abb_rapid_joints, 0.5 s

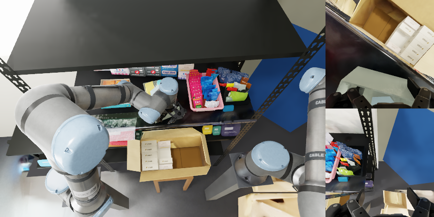R joints -118 -52 -127 -64 103 -26, 263 -624 317, 49 -1 -87, 1 -100 2, 87. L joints -132 -107 -118 -41 95 103, 309 -30 35, 10 2 -100, -56 83 -4, 87. Camera -185 24 967, 50 -3 -86, -10 -100 -2
T_ROB_R: MoveAbsJ [-118.1,-52.1,-127.3,-64.2,102.5,-26.4], vmax, fine, tool0;
T_ROB_R: g_MoveTo 87.2;
T_ROB_L: MoveAbsJ [-132.1,-107.0,-118.2,-41.3,94.5,103.4], vmax, fine, tool0;
T_ROB_L: g_MoveTo 87.2;

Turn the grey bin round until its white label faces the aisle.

T_ROB_L: MoveAbsJ [-126.7,-101.7,-124.7,-40.0,92.1,134.2], vmax, fine, tool0;
T_ROB_L: g_MoveTo 86.6;
